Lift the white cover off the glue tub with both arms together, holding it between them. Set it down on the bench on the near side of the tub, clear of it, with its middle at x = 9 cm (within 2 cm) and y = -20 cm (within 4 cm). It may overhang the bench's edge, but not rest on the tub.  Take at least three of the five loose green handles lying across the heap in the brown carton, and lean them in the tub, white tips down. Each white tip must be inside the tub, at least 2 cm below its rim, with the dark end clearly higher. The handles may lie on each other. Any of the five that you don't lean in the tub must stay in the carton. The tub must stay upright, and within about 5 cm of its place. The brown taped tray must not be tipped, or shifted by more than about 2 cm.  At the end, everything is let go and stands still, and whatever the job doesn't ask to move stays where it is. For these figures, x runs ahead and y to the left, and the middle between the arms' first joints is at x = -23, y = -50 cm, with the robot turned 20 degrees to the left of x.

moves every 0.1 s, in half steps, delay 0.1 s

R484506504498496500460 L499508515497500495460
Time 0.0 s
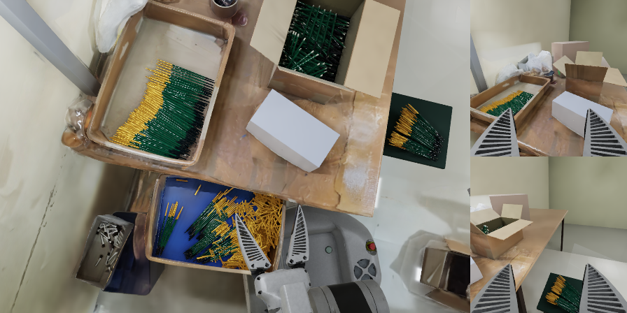C581 R660675261493535593600501507119e658627100 L530674246487534593599504512119e548627086

R469512507498492499460 L499514529491502488460
R446518515497486497460 L498518552487502480460
R434526518495484497460 L499520566484502477460
R423532521493482498460 L501520580483502471460
R417532522495480497460 L501518588482502469460
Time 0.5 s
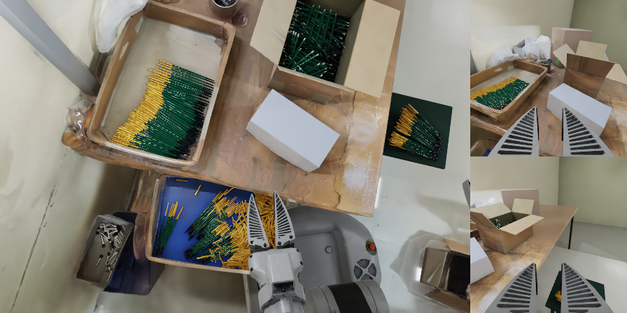C581 R647681263483539590598500519027e662634104 L529683257495549587599489512026e543647101

R417532524495478495473 L501518597482504467474e425622693
R415534524495478495494 L500520601479504466500e344554673
R416532526495480497500 L489532601473504465500e314514668
R418532526495480497500 L483540609468506460500e313498689
R418530526495480495500 L471542620463506456500e308474702
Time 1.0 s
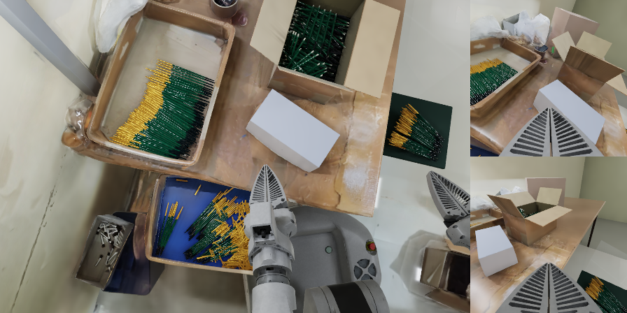C581 R625690268468545583593500536000e668649116 L533689273509558581594469512000e528663133

R418530526495478495500 L463540630460504452500e309446708
R420530527495478495500 L457536636457502451500e319420706
R420532527495480495500 L444534635458500453500e342400698
R420532527495480495500 L436530626461496458500e379390681
R421530529495480495500 L440524617467494465500e418392664
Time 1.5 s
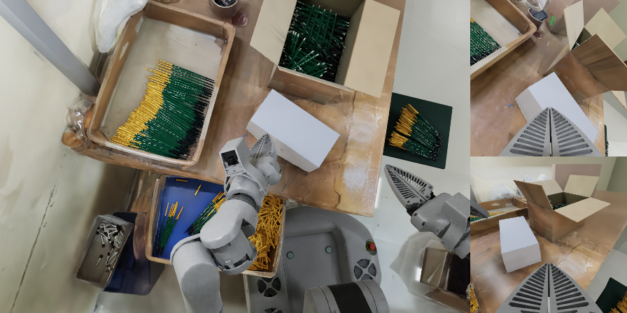C581 R603698273454551573585500553000e669663134 L533701296536571561580443519000e502654166

R428526527497482495500 L452514602477496471500e452402643
R439524527497484497500 L465502587484496475500
R452520522497488497500 L477502565487498480500
R457516517497490497500 L489498556490500484500
R466512512498492499500 L496494542493502487500e496420577
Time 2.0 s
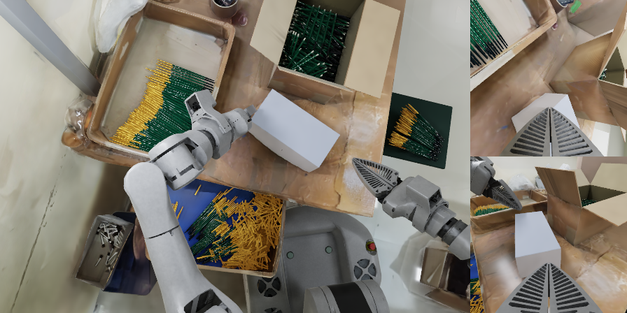C581 R587704277447555564577500564000e668670150 L527708313551571548566432532000e493634196

R476510510498494499500 L498490533495500489500e496422563
R482508504 L478488528499496496500
R488504503500496500500 L481488525501496498500
R494504501 L491494513
R496500501 L496494507
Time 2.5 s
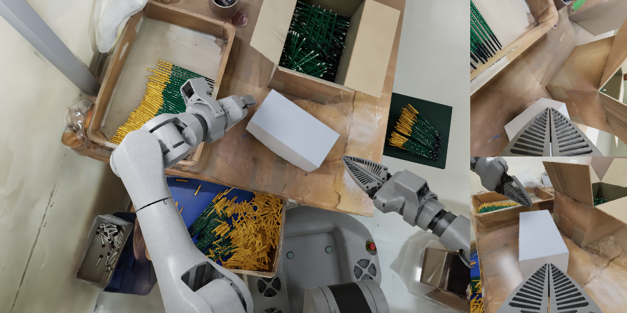C581 R584706279445556562575500567000e667672155 L527708318555569546562429533000e494622208

L499498504
L499498502
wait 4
R497520503 L505516503
R494538508 L511536502
R489546513 L517546494
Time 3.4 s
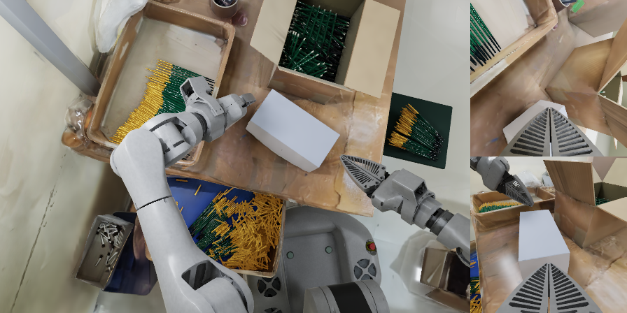C581 R583710280444555562574499567000e666672156 L528710319555569547562428533000e494623208

R483544516 L524546488
R478528520 L529536483
R474514521 L530522480e494520475
R482502519 L522514482e491510481
R494498508 L510510481
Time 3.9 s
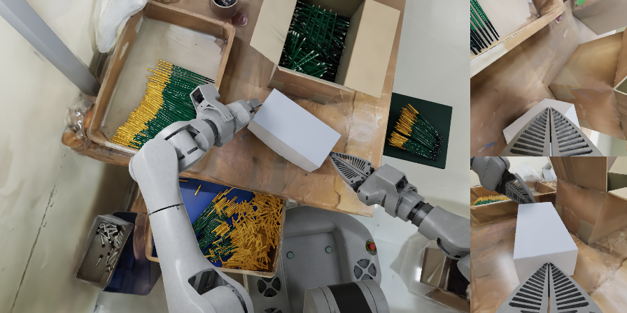C581 R580717283445556562574499567000e664672158 L532716318554569549561429533000e495627205

R491496506e491502506 L508510484
R495496503 L509510486
R498496499 L509508486496504499500
R500496498 L509508486496504501500
R500468498 L511482485
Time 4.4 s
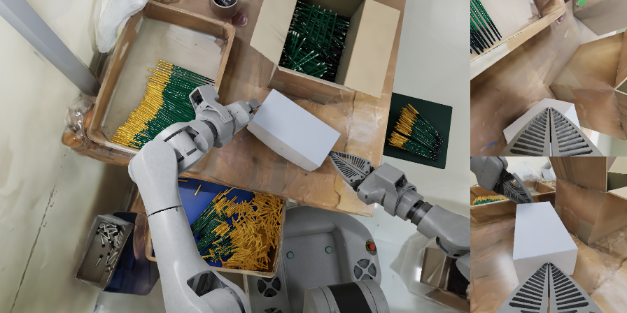C581 R579717284445556562574499567000e663672159 L531716318554569548561429534000e494627204

R500442498 L511456485
R499428502 L513442487
R499428504 L511442487
R497426505 L511440487e484478492
R497426503 L511440487e482470492
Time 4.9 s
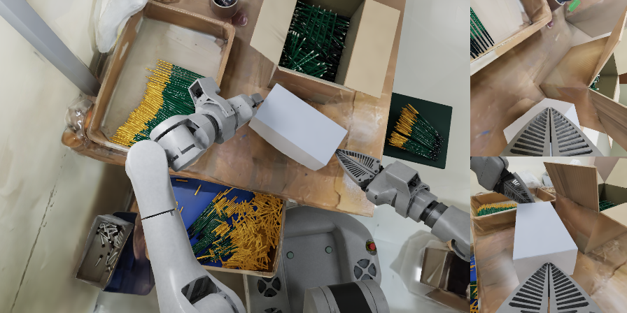C581 R580703283445557562575499567000e663673162 L532702317554570547561429535000e492626202

R491446504 L504462493
R493474504 L507488494
R496490499 L511500493
R498490499 L511500493
R498492499 L511502493
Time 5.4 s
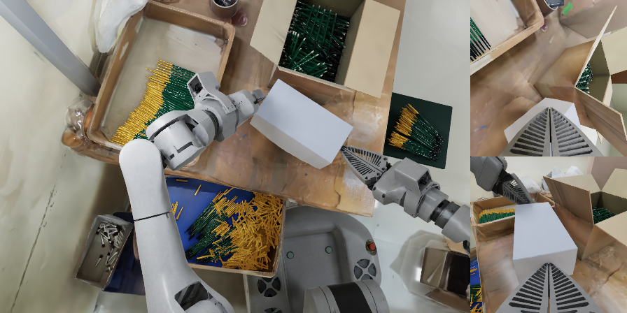C581 R580697284445556562574499567000e661673165 L532697317553570548562429534000e490623201

R498494499 L510502491
R498496499 L510502491
R498496499 L512502491
R498496499 L512502491
R498496499 L512502491
R498496499 L512502491
R498496499 L512502491
R497496478500496500500 L503502462500500498500
R494496458500490500500 L496502433500494498500
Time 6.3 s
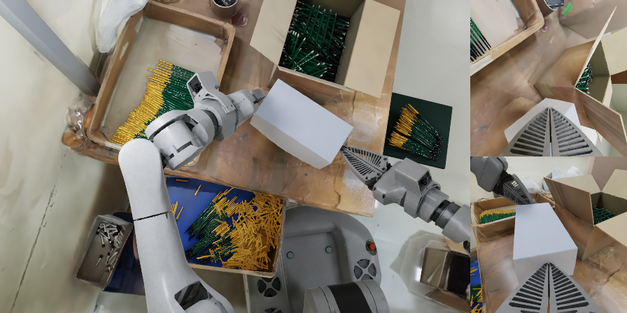C581 R580696282444556562574499567000e663673164 L531695316553569549561428534000e488623196

R494498450500488500500 L489516420498492500500
R492498450500488502500 L488526415496492501500
R490496449500488502500 L489522412496492501500
R493498454500488500500 L492524414494492501500
R493498454500488500500 L496522415494490499500
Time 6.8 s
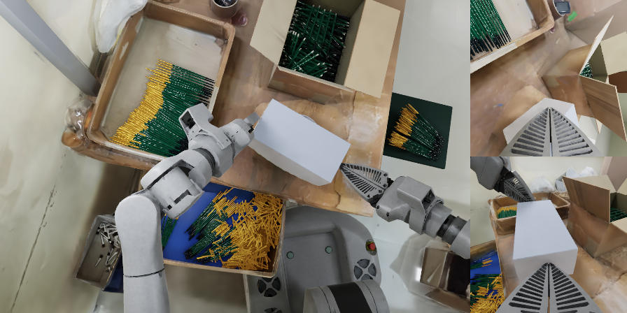C581 R578697270438556555566499575000e670672159 L527694299548569554557428539000e482624174

R493496452500488500500 L497520412496490499500
R493498452500488500500 L499526412494492499500e491476412
R491506455500488502500 L501536409494492499500e500486414
R489512455500486502500 L501540409494490499500
R492514459500486500500 L503546409493490498500
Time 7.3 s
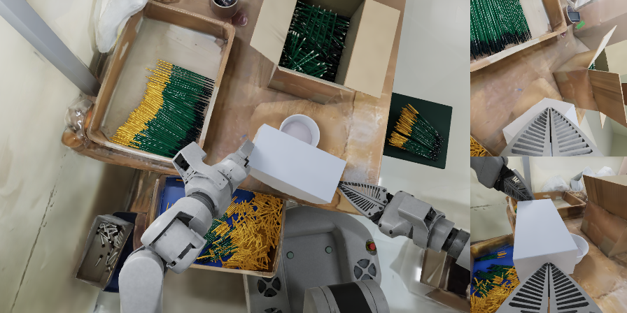C581 R576698259432556548558500582000e677670155 L522695283541568560553428545000e481622153

R493536469500492500500 L510564430495496497500
R495550479 L515576453
R495548481 L518558471
R495524487 L518532479
R496520493 L517526486
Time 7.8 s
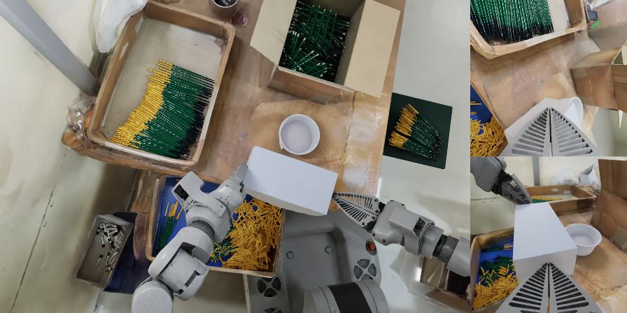C581 R576708254431556546555500584000e681668150 L521707274539569560551429549000e483626143

R497522497 L516530490
R497522497 L516528490
R498516499 L515522492
R498514499 L515520492
R498510499 L515516492
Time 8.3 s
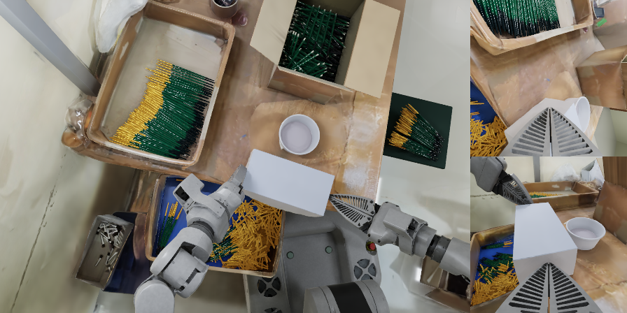C581 R576714254431556545555500584000e682667148 L521714274539569560551429549000e484628144

R498508499 L515514492
R498508499 L515512492
R498508499 L515512492
R498508499 L517514492
R498504499 L517510492
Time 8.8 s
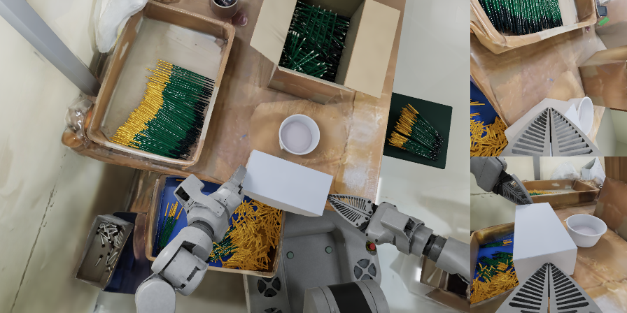C581 R576717254431556546555500584000e682667148 L521716274540569560551429548000e484629145

R496498499 L514508490
R498496499 L512506489
R497496497 L514506488
R497496497 L514506488
R498496499 L514506488
R498496499 L512506489
R498496499 L512506489
R498496499 L514506488
R498496499 L514506488
R498496499 L512506489
R498496499 L512506489
R498496499 L514506488
R511494493 L498496499
R524492488 L481484507499506502500
R543484481 L488448526503510512500
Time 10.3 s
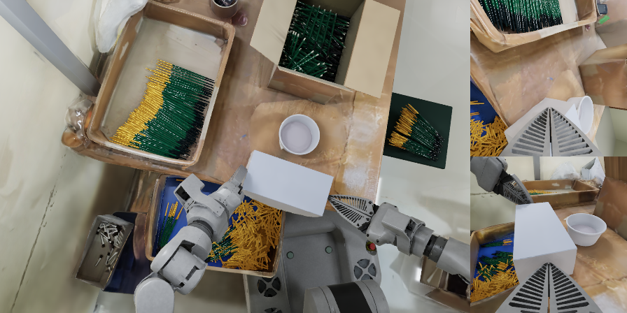C581 R578716253431556546555499584000e684665146 L520715274541569559552429548000e483628147

R556478476 L505418538507516519500
R554466475 L534400545509520522540
R549458474 L549396550510522526540
R541464476 L564396551510522526540
R534474478 L566396554512520526521
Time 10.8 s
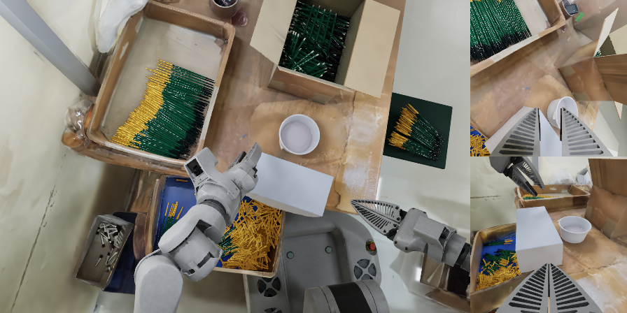C581 R591706249430555546555499584000e691660140 L528694284536574557571439534045e480618157

R523484484 L567394556512520526510
R516490488 L565390558512520526500
R510496491 L561382566517520527500e498470587
R505502495 L561372574519520526500e506486595
R503504497 L572384586518522524500
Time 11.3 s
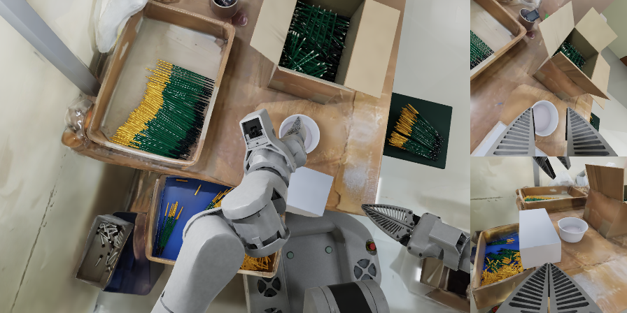C581 R594703247430555546554499584000e694658137 L545674295529578556588456517054e479609178

R503502497 L575392599521524526500
R503502497 L571420615518524524500e534440632
R503502497 L556428629518520524500e547444629
R504502499 L555446633518518522500
L561474625513518521500
